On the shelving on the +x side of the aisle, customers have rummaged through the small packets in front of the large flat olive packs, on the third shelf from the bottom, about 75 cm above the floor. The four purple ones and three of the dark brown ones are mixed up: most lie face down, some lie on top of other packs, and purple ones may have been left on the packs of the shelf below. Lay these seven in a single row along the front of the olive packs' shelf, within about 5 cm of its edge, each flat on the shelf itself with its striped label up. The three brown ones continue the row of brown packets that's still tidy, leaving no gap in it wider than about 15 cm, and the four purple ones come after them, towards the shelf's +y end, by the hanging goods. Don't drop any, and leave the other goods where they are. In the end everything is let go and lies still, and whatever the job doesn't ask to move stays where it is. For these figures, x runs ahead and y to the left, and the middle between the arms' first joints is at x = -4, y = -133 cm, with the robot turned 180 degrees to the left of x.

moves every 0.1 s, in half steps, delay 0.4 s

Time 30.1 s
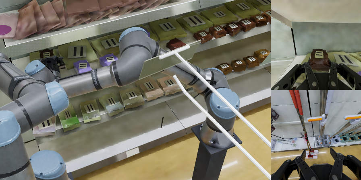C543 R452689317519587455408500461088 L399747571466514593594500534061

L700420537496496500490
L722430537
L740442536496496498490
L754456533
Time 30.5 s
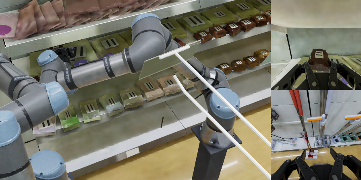C543 R452689317519587455408500461088 L412738574465515592593500536061

L699472525
L703486522498496500490
L705498518
L721510517498494500490
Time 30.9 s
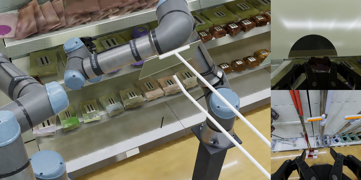C543 R452689317519587455408500461088 L439729579464516592593500537061

L727520515
L722530511
L704536508
L678538506500496500490
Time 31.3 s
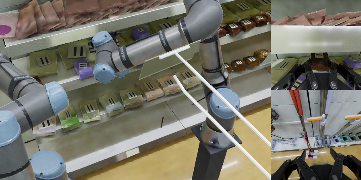C543 R452689317519587455408500461088 L468727581462517591592500539061

L644536504
L606528503
L568520503
L538512503
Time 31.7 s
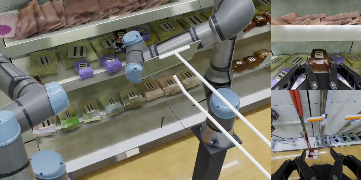C543 R452689317519587455408500461088 L490730582461517590592500540061

L520508501
L508504501
L504502500
hold
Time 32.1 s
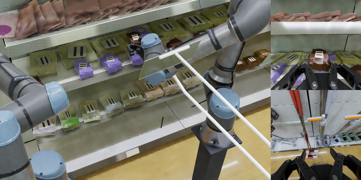C543 R452689317519587455408500461088 L503734583460517590591500541061

hold
hold
L505508508498500498490
L522526532494500496490
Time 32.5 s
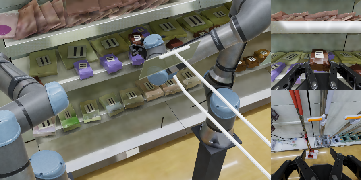C543 R452689317519587455408500461088 L504734583460517590591500541061

L546552563491500491490
L576578593485500489490
L605598613481500489490
L628608619479500489490
L641606610479500491490
L636594591480500493490
L610574567484500497490
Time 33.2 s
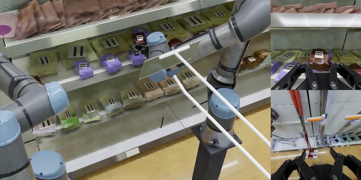C543 R452689317519587455408500461088 L510740591460523589591499541061

L575550543490500497490
L545530523494500500490
L523516512
L512508505
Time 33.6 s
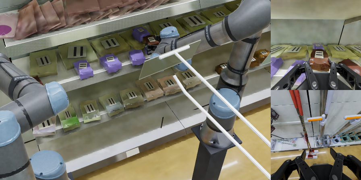C543 R452689317519587455408500461088 L526752604461532587591499541061

L506504502
L504504502
hold
hold
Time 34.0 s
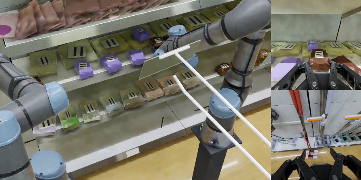C543 R452689317519587455408500461088 L531756607461534586591500541061

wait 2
L500514500
L500524500
L498536500
L498530500
L500534500
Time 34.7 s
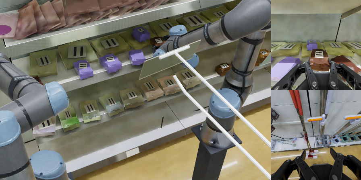C543 R452689317519587455408500461088 L532756607461534586591500541061

L500536500
L500530500
L500522500500500500527
L500512500500500500527
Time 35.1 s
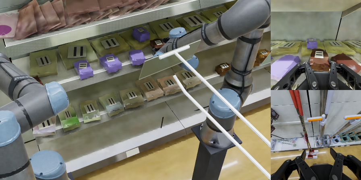C543 R452689317519587455408500461088 L532760607461534586591500541061

L500506500500500500527
L500502500500500500527
L500500500500500500523
L500500500500500500507
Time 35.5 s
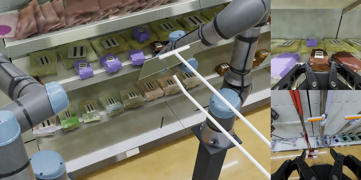C543 R452689317519587455408500461088 L532763607461534586591500541061

hold
hold
hold
hold
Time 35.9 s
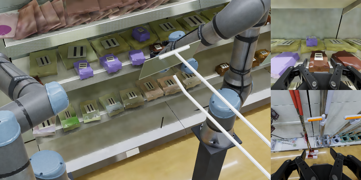C543 R452689317519587455408500461088 L532763607461534586591500541087

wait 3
L498454500510500505500
L498408500521500509500
L498364500531500514500
L500334500539500517500
L500366500531500514500
L502406498523500510500
L500446498514500507500
L500472498508500505500
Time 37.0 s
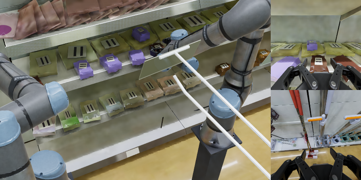C543 R452689317519587455408500461088 L531752607460525588591500541087

L500486500
L500492500
L500496500
hold
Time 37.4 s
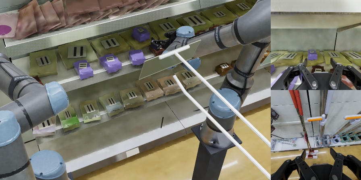C543 R452689317519587455408500461088 L531741607459514590591500541087

hold
hold
L504502502
L516508507498498500500
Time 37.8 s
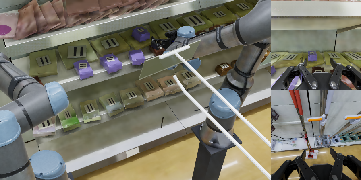C543 R452689317519587455408500461088 L531741607459514590591500541087

L535520514498496500500
L557534520498492498500
L579544521498488498500
L599552519498486498500
L613554512498484500500
L620554500500484500500
L619550488500484500500
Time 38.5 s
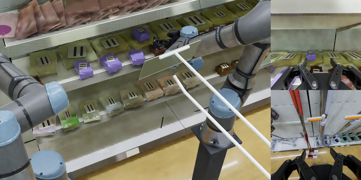C543 R452689317519587455408500461088 L536743609457514589590500543087

L612544479502484500500
L596536474502486500500
L572526477502490500500
L547516483502494500500
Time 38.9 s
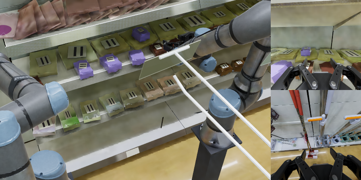C543 R452689317519587455408500461088 L550750610452515586587500549087

L527510490
L514506495
L506504496
L504502498
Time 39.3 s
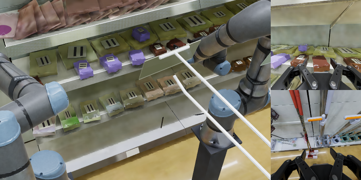C543 R452689317519587455408500461088 L561754607447514584584500554087

hold
hold
hold
L500504504498490500500
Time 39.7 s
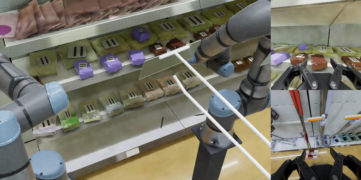C543 R452689317519587455408500461088 L562754607447514583584500554087

L501508510498482500500
L501510514498474500500
L501512518500468500500
L497516522500474500500
L490522523500482500500
L484526525500490500500
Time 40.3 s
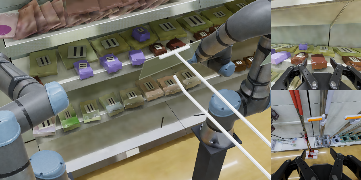C543 R452689317519587455408500461088 L562755608441514580581500559087

L480530527
L483526521
L480526523
L480528523
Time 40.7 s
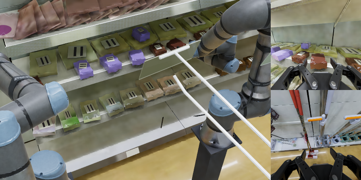C543 R452689317519587455408500461088 L562757610435514575575500566087

L478530525
L476532526
L480526523
L485518517500500502460
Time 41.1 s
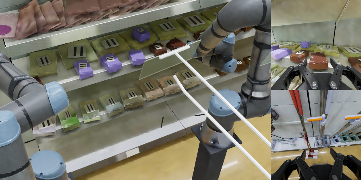C543 R452689317519587455408500461088 L559761613434514574575500566087

L491510509500500502460
L494504506500500500460
L496502504
L498500502500500500460
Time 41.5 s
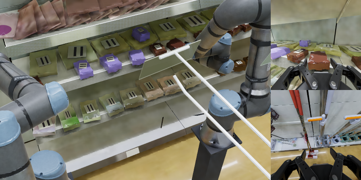C543 R452689317519587455408500461088 L557764615434514574575500566087

L498502502500500500460
L498502502500500500460
L498500502500500500460
hold
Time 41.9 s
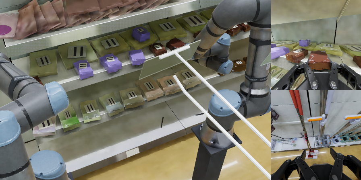C543 R452689317519587455408500461088 L557764616434514574575500566066

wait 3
L509484511500512500490
L519470519500522500490
L530454528500534500490
L536444532500542500490
L540440535500546500490
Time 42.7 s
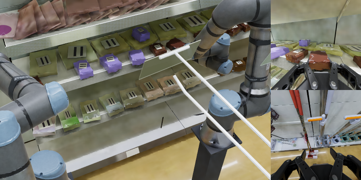C543 R452689317519587455408500461088 L556764616434514574575500566066

L542436537500548500490
L534452526500536500490
L523466518500524500490
L513480509502514500490
